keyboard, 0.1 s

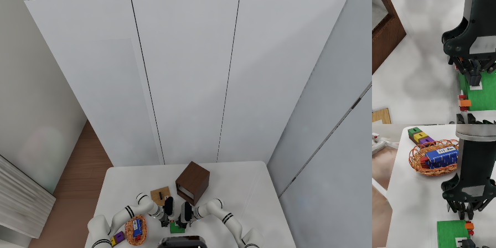R -85 1210 350, -63 78 -1, -3 -1 100, 0. L -150 1226 361, 24 97 1, 3 0 -100, 9. Camera 1271, -2 72 69, 100 3 0

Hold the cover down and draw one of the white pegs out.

L> a4 f1 x9
